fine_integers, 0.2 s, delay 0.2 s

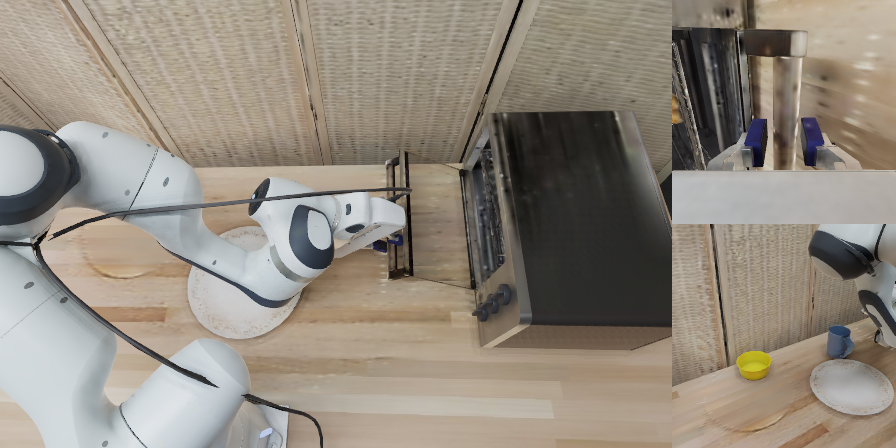R 361 -293 98, 2 -75 -66, -2 66 -75, 28. Camera -1 -250 919, 44 7 -89, 3 -100 -6
36108,-29310,9753,-389,28610,-12840,2777

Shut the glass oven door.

35730,-32325,14497,-59,29672,-10486,2898
